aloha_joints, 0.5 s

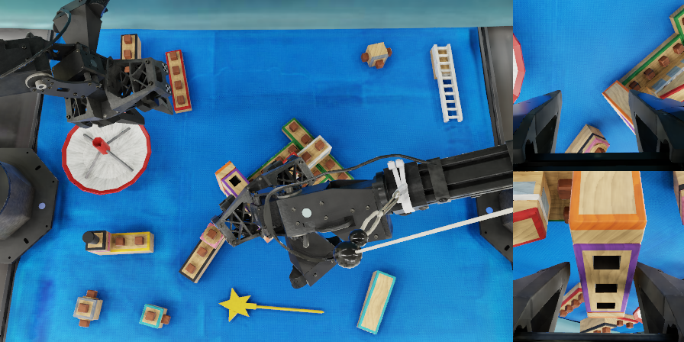R joints 8 20 4 -26 54 -109, 4 25 103, 33 30 -89, -65 76 1, 44. L joints 22 -22 40 0 46 -79, 116 170 169, 17 -40 -90, 14 -90 42, 48. Camera -174 -5 791, 30 2 -95, 2 -100 -2
[0.385, -0.378, 0.697, 0.002, 0.810, -1.376, 0.68, 0.141, 0.346, 0.065, -0.453, 0.940, -1.898, 0.63]

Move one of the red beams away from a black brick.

[0.533, -0.072, 0.479, 0.009, 0.971, -1.247, 0.79, 0.171, 0.270, 0.056, -0.439, 1.009, -1.909, 0.63]
